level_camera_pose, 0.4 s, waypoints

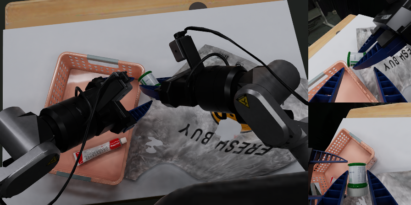R -7 788 280, -70 65 30, 69 50 52, 39. L -36 778 259, 67 55 51, 60 0 -80, 63. Camera 920, 0 96 29, 100 0 0
R498697320430565530569550552039 L491695315567555551560500420063

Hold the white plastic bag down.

R519704314446575539575522562028 L498707318540582541571501430006
